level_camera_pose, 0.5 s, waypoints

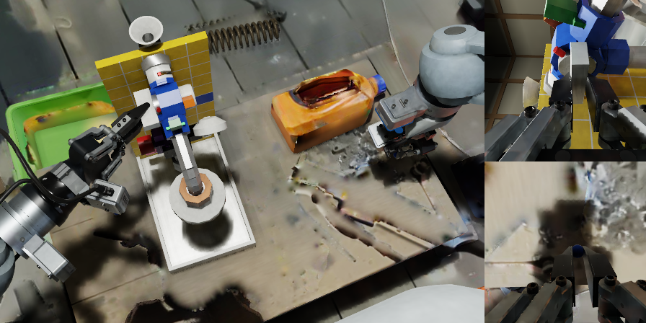R 280 937 402, -1 100 0, -39 -1 92, 11. L -135 695 362, 66 1 75, 3 100 -4, 12. Camera 984, 0 92 38, 100 0 0
R570734351499600500461499592011 L466674340566501575503600496012

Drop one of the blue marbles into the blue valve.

R570734351499600500461499592000 L467673340567482572492595530000
